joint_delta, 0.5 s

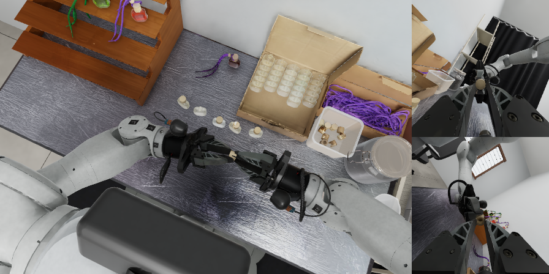R joints -23 -25 -34 -103 -36 -43 -41, 242 -36 171, 0 100 0, 50 0 87, 18. L joints 106 -59 -64 -95 -52 -5 -65, 241 -23 169, 17 -94 29, -86 0 50, 24. Camera 115 -17 823, 21 10 -97, 41 -91 0

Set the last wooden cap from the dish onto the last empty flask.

R500500500500500500499530 L502500500499500500501487
